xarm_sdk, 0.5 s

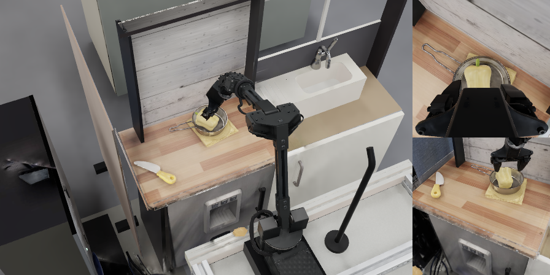R 397 -2 79, 30 24 -92, 55 -83 -4, 51. Camera -428 374 1196, 54 -23 -81, -40 -92 0
arm.set_servo_cartesian([396.8, -1.5, 79.3, -177.7, -22.4, 32.7])
arm.set_gripper_position(839)

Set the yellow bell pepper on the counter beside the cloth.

arm.set_servo_cartesian([400.1, 6.7, 70.7, -179.6, -7.9, 31.0])
arm.set_gripper_position(846)
